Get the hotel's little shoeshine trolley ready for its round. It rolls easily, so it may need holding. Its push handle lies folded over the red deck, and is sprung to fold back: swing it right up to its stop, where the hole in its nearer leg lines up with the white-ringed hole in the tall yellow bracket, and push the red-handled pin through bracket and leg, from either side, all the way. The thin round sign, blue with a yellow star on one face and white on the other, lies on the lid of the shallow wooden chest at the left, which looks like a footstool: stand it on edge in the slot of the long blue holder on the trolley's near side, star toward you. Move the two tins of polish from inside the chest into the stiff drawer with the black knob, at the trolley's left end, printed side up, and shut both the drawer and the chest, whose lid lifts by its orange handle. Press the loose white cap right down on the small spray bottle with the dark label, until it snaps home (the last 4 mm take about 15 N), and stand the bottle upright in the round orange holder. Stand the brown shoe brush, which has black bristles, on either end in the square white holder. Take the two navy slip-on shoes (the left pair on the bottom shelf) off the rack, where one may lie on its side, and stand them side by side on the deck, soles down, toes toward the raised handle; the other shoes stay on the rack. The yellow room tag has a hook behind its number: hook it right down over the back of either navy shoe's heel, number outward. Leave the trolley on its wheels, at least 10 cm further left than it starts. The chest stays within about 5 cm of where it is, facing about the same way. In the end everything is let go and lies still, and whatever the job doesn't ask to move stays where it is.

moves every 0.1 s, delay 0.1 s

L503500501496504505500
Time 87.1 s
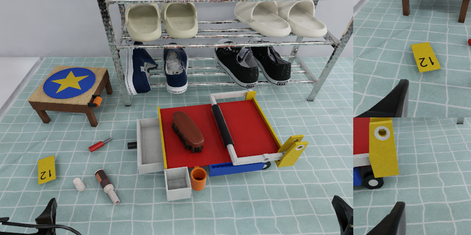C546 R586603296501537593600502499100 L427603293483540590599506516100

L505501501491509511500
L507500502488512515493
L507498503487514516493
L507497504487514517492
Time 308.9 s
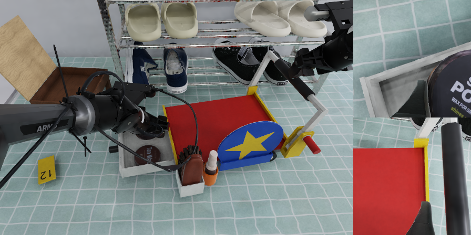C546 R570573358489582556598499521061 L478618354509583555598501482074

L499512502
L499511502
L498510502
L498507502
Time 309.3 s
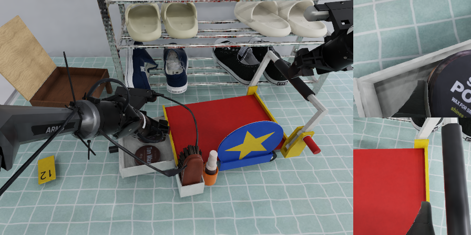C546 R570574358489582556598499521061 L478621354509583555598501482074

L497507502
L497507502
L497506502
L497505502
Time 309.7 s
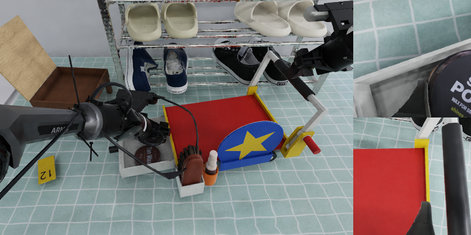C546 R570574358489582556598500521061 L478623355510583555598501481074

L496505502
L496503501
L496502501
L496501501
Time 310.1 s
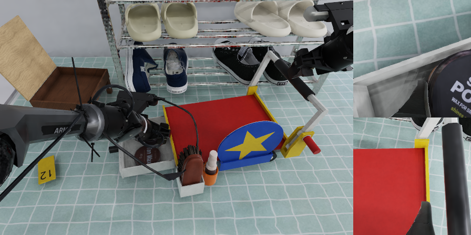C546 R570574358489582556598500521061 L478624355510583555598501481074

L496501501
L496501501
L496501501
L496501501
L496501501
L497501500
L498501500
L498501500
L498501501
L497501501
L497501501
L498500501
L498500501
L498500501
L498500501
R499510507 L498500501500499501514
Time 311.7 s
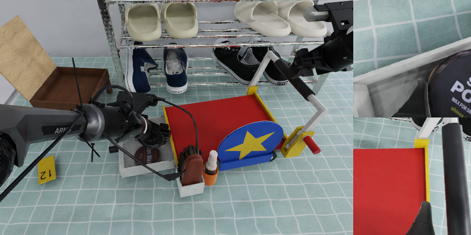C546 R570574358489582556598500521061 L478624355510583555598501481074

R498519513 L498500501499499501510
R498523516 L498500501499499500507
R497522515
R498516512 L498500501
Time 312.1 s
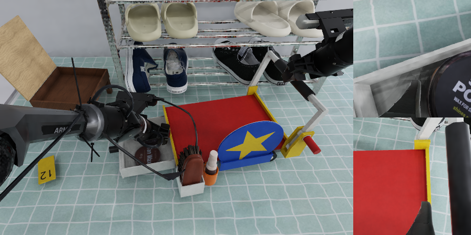C546 R569582362489583555598500520061 L478625355509583555598501482083

R498511510 L498500501
R498507507 L498488501
R498505505 L498477501
R499502502 L494464499499500501490
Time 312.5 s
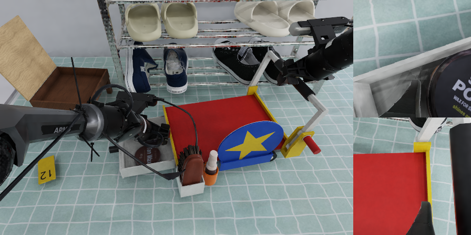C546 R569585365489583555598500520061 L478622355509584554598501481081

L491455497499500501490
L492466497499500501495
R499499500501499500464 L482479490496500501460
R499499500501499500464 L471488483493500501460
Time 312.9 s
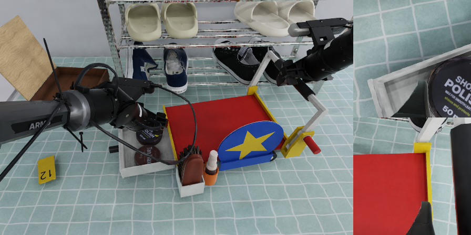C546 R569585365489582555598500520047 L476613354509584553598502481059

R499499500501499499478 L470492481492501501473
R499498500501500499495 L468498476490502502467
L466503474489502502473
L463504472489503502488
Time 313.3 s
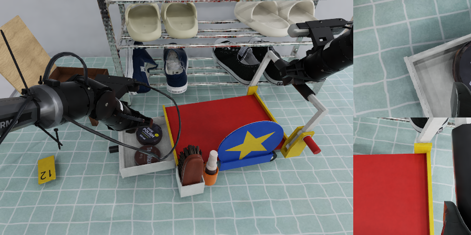C546 R569585365488582556598500520026 L465611348508589546598501479005

L462509474490502502496
L463513477492502501500
L467514481494502500500
L474521486496502500500
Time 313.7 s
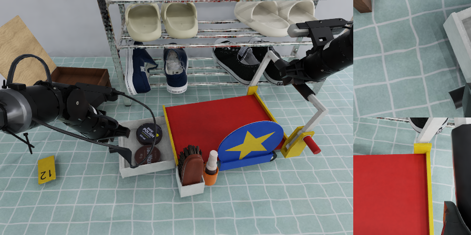C546 R569585365489582556598500520026 L453615341507593537597501477000

L481527491
L494526497
L505525500
L517516503
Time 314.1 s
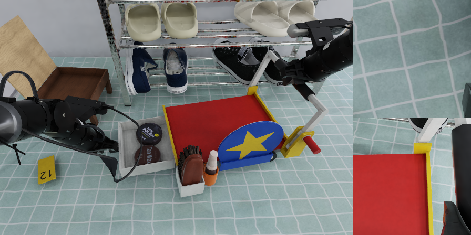C546 R569585365489582556598499520026 L448623339508593536597501476000

L527509504
L532504505
L536502507
R497499499 L542501507
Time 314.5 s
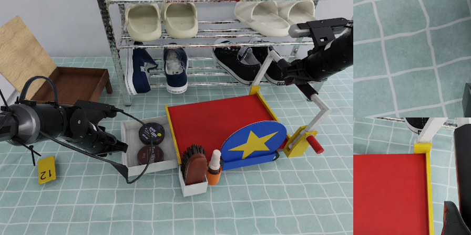C546 R572585365492582556598497519026 L454625340506593536598502478000

R492500499 L545500506
R489501498499498502500 L547499506
R488501497499498502500 L549499507500502498500
R488501497499498502500 L549499507500502497500
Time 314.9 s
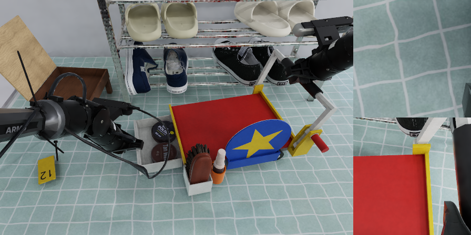C546 R573585366492582557598497518026 L464625342505594535598503479000

R488501498499498503500 L550499507501503497500
R488502498499498502500 L550499507501503497500
R488501497499498502500 L551499507501503498500
R488501498499498503500 L552498507501503498500
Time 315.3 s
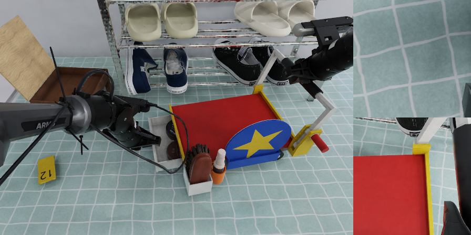C546 R573585366492582557598497518026 L474625345504594534598503479000

R488501498499498503500 L552498507502503497500
R488501498499498502500 L553498506502503496500
R487501498499498503500 L554498506502503496500
R487500498499498503500 L554498506502504496500
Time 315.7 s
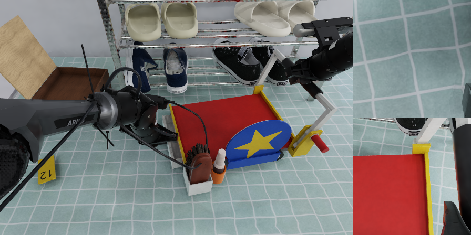C546 R573585366492582557598497518026 L484625348503594534598504480000

R487500498499497503500 L554498506502504496500
R486500498499497503500 L547499504502504496500
R483500498499497503500 L547498502502504495500
R480500497499496503500 L543498500503505494500
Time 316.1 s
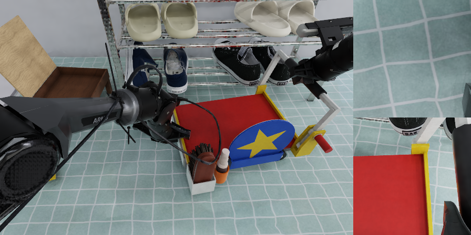C546 R576585366494582557599496516026 L490625350500594533598507481000

R478500497499496503500 L540498499503505493500
R476500496499496504500 L525498496504505492500
R476500496499496504500 L510498493504505492500
R476500496499496504500 L507499492503506492500
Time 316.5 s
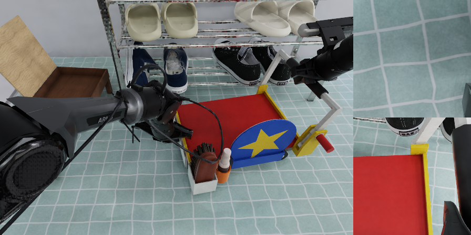C546 R576585366494582557599495516026 L490625350501594535598506481000

R477500496499496504500 L493498490501504494500
R480499497499496503500 L482499487500503496500
R483499498499497503500 L484499488500502497500
R488499498499498502500 L478493491
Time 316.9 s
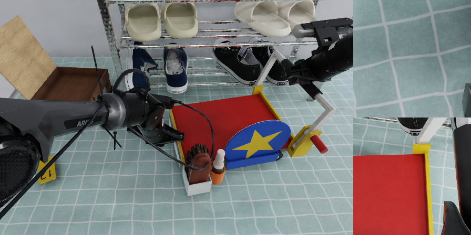C546 R571585365491582557598498519026 L485626346506593535597502477000

R492499499 L472487493
R495499499 L471479494
R496499499 L475477495
R496499499 L483480495
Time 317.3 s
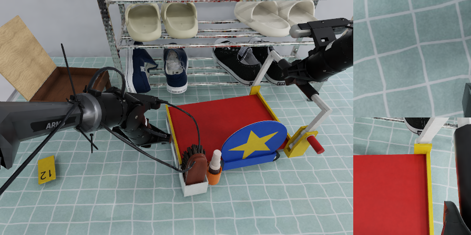C546 R570585365490582557598498520026 L477621345508593537597501477000

R496499499 L485484494
R496500499 L487487493
R496499499 L488488493
R496499499 L489489493
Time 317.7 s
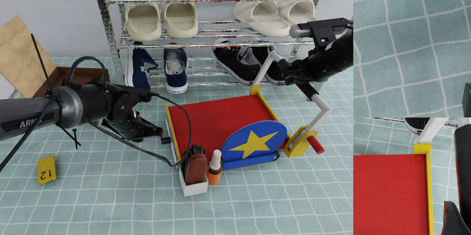C546 R570585365490582557598498520026 L473616345508592537597501477000

R496499499 L491491494
R496499499 L493493494
R496499499 L494494494
R496499500 L493493494
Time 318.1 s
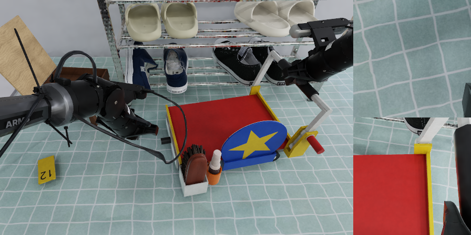C546 R570585365490582556598498520026 L471613344508593537597501477000

R497500500 L492492495
L494494495
L496496495
L498497496
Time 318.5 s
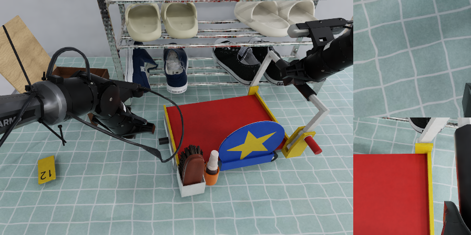C546 R569585365489582556598499521026 L470612344508593537597501477000

L499498496
L499498496
L499498496
L499498496
L499498496
L499499497
L499499498
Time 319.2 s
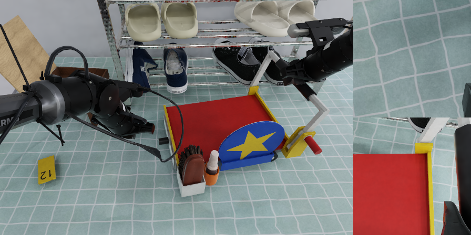C546 R569585365489582556598499521026 L470612343508593536597500477000

hold
hold
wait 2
L512495504505502494540
L524489508511504489540
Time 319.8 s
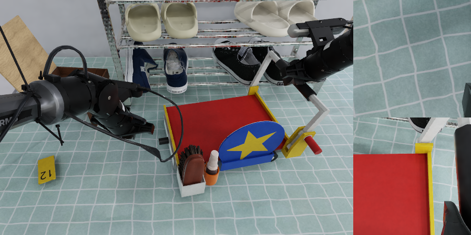C546 R569585365489582556598499520026 L470611343509593536597499476012

L533486516516504485540
L535484522519503483540
L535487528521502484540
L534489533522500485531
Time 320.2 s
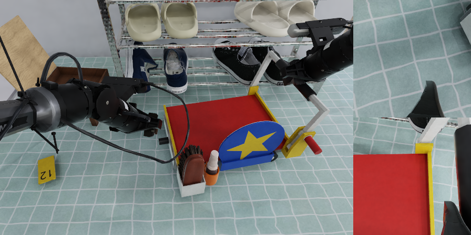C546 R569585365489582556598499520026 L479607348526582551595487473078

L527491537522497488514
L520495538522495490500
L511496536522492492500
L504496534522490494500
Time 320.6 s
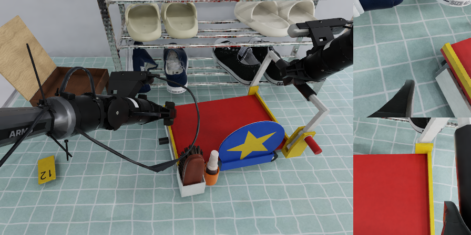C546 R569585365489582556598499520026 L486605360532563570595482473091

L493496531521487498500
L486496529520485500500
L479497524519483503500
L477498518517484504500
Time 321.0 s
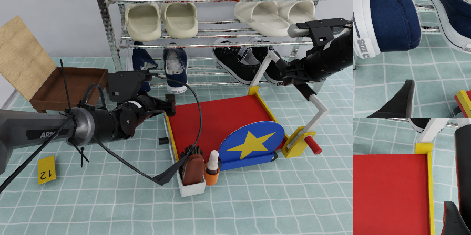C546 R569585365489582556598499520026 L482603370521545587598485485091

L482499511512488504500
L485500507509490504500
L487501504508492505500
L488501503507492505500
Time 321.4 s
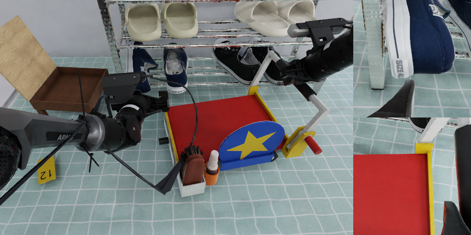C546 R569585365489582556598499520026 L476602373507535593599490496091

L489502502506493504500
L491502502505494504500
L495502501503496503500
L496502500503497503500
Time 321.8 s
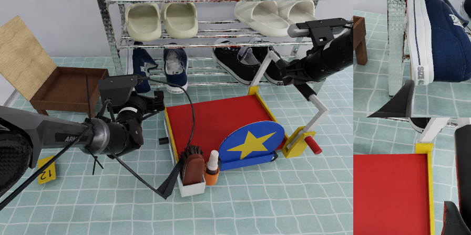C546 R569585365489582556598499520026 L472602374499531595600494503091

L495502500503497503500
L494502500504496504500
L496503500503497504500
L499503500502498503500
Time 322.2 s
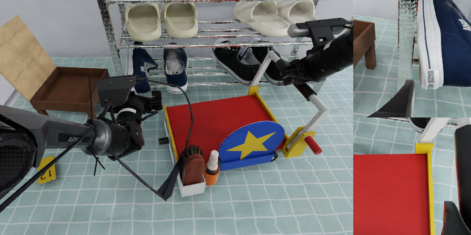C546 R569585365489582556598499520026 L469602374494528596600496507091

L501503499
L502503499
L503503499
L503503499
